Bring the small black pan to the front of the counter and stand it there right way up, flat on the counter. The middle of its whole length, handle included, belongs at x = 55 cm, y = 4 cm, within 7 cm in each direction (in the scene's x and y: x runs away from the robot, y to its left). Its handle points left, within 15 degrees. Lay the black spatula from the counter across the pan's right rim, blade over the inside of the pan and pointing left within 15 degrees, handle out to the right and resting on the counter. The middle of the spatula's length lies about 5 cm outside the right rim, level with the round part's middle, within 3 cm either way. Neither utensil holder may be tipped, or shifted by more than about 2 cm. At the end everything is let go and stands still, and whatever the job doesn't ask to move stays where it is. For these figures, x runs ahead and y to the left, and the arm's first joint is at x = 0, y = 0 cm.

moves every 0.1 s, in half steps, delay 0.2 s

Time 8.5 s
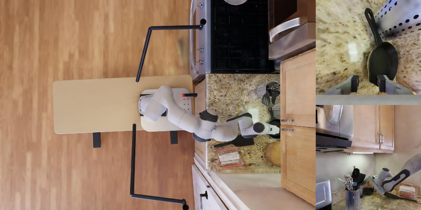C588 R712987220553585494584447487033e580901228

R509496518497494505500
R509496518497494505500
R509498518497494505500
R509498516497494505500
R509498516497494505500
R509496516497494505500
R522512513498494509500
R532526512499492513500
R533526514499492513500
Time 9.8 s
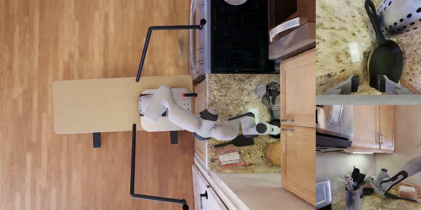C588 R714991219549587494586451487029e582908230

R527520515499494502500
R526514518499492502500
R524512518499492504500
R522510521499492504500
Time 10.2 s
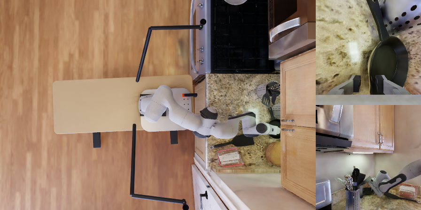C588 R717995218549587494586451487027e583916233

R518504522499494504500
R516504522499494502495
R516502522499492502495
R515500523499492504500
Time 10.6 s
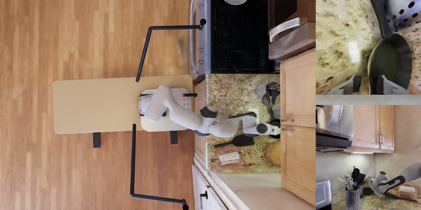C588 R718998218548587493586451487026e583921235

R515498525499492504505
R513496525499492504500
R512498528499492504500
R510496528501492504500
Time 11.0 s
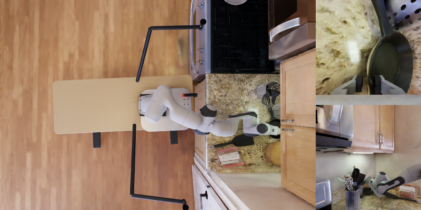C588 R719999217549587493586451487020e584924237

R508496529501492504500
R507496527501492504500
R505496528499492504500
R505496528499492504500
